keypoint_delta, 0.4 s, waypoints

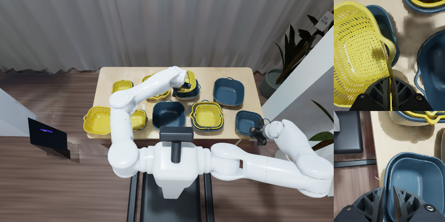R 506 1119 436, -22 93 30, 14 -28 95, 12. L 66 1071 717, 8 95 29, -27 30 -91, 2. Camera 1240, 0 89 46, 100 0 0

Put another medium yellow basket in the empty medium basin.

R530500497502501496506499504 L530513511502498502499501494
